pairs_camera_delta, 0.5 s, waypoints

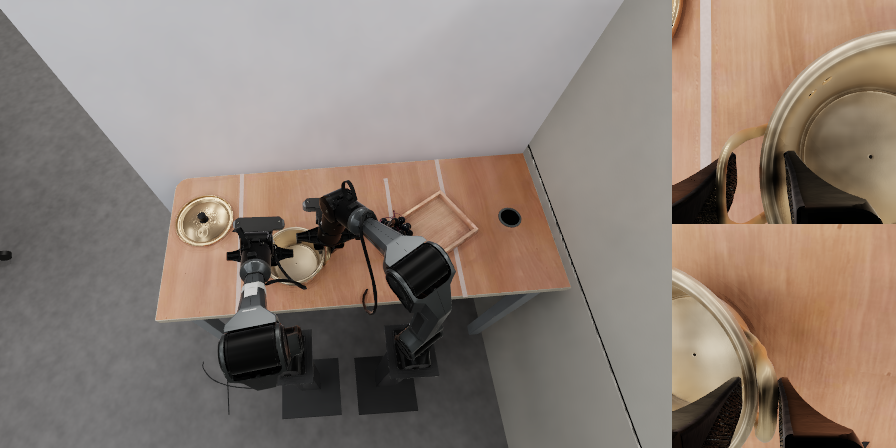R -26 63 997, -12 49 87, 98 -5 17, 23. L -194 88 999, -14 19 97, 99 -3 15, 32. Camera 995, -2 -46 -89

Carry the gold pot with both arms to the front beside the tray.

R: position x=-1 y=+5 z=+7 rotation rx=+0.2 ry=-0.8 rz=+0.7 grip=+36 | L: position x=-3 y=+0 z=+3 rotation rx=+1.9 ry=-2.0 rz=+0.4 grip=+28
